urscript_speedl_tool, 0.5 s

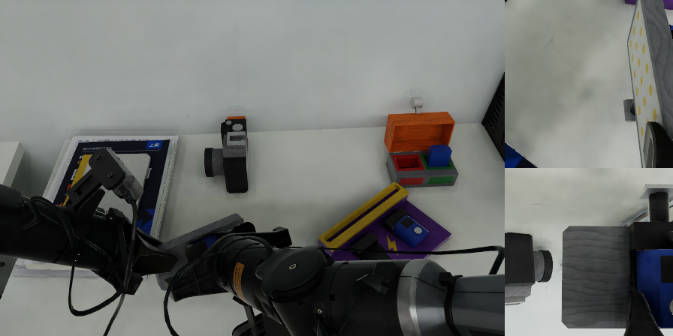R -74 450 277, -49 63 60, -84 -15 -53, 33. L -129 447 269, 64 73 22, 54 -24 -80, 14. Camera 581, -3 74 67, 100 4 0

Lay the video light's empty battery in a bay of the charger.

speedl(in_tool([-0.024, 0.002, -0.011, 0.00, 0.00, 0.00]), a=5) # right
rq_move(200) # right
speedl(in_tool([0.000, 0.001, 0.000, 0.00, 0.00, -0.02]), a=5) # left
rq_move(255) # left
